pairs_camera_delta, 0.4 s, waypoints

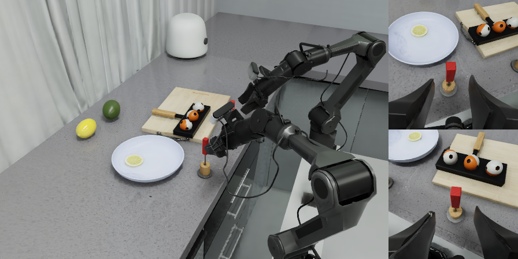R 163 -81 1248, -71 59 38, 0 -55 84, 49. L 58 43 1055, -52 27 81, 70 -41 58, 48. Camera 747, 0 -83 -56

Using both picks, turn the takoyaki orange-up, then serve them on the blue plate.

R: position x=-2 y=-13 z=-6 rotation rx=+0.7 ry=-1.1 rz=+1.8 grip=-1 | L: position x=-1 y=-4 z=-8 rotation rx=-0.2 ry=-0.9 rz=+0.7 grip=-1
